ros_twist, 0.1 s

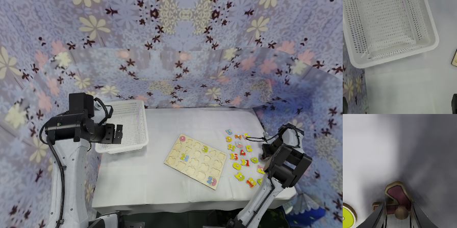R 383 -514 17, -1 1 -100, 0 -100 -1, 25. L 274 275 326, 49 0 -87, 1 -100 1, 98. Camera -54 32 845, 66 1 -75, 5 -100 3

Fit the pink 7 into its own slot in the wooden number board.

right_twist: {linear: {x: 0.000, y: 0.000, z: 0.000}, angular: {x: 0.00, y: 0.00, z: 0.00}}
right_gripper: {position: 0.025}
left_twist: {linear: {x: 0.000, y: 0.000, z: 0.000}, angular: {x: 0.00, y: 0.00, z: 0.00}}
left_gripper: {position: 0.098}
